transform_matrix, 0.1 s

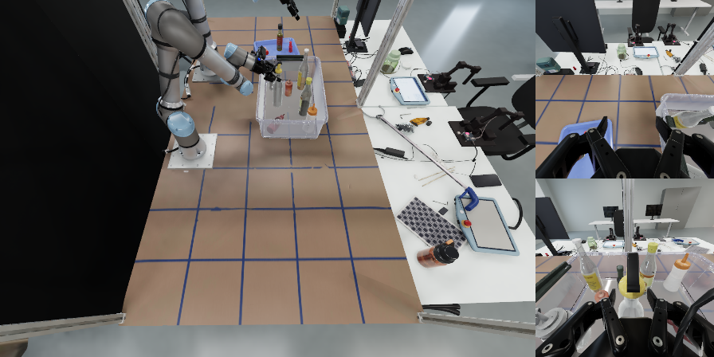R 493 3 213, 88 1 -47, 1 -100 0, 64. L 617 422 334, 64 1 -77, 1 -100 0, 88. Camera 436 -1116 995, -1 49 -87, 100 0 -1
right matrix: 0.474 0.009 0.880 0.493 0.002 -1.000 0.010 0.003 0.880 -0.003 -0.474 0.213; gripper: 0.064
left matrix: 0.765 0.008 0.644 0.617 0.006 -1.000 0.006 0.422 0.644 -0.001 -0.765 0.334; gripper: 0.088

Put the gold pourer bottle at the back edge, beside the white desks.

right gripper: 0.024
left matrix: 0.765 0.007 0.645 0.617 0.004 -1.000 0.006 0.422 0.645 -0.002 -0.765 0.334
